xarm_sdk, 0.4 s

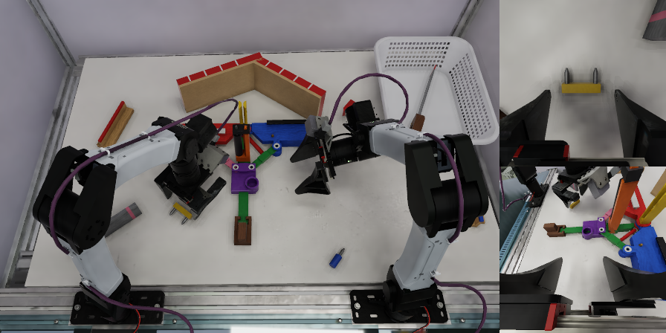R 289 -97 77, -10 96 -28, 99 6 -14, 88. L 238 173 31, 1 0 -100, 63 78 1, 88. Camera -177 -14 929, 50 3 -87, 0 -100 -3
right.set_servo_cartesian([289.2, -96.8, 77.2, -152.6, -71.7, 67.2])
right.set_gripper_position(843)
left.set_servo_cartesian([237.6, 173.2, 30.9, 179.5, 0.2, 141.2])
left.set_gripper_position(838)

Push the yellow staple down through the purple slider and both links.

right.set_gripper_position(841)
left.set_servo_cartesian([236.7, 175.5, 18.9, 179.4, -0.5, 140.7])
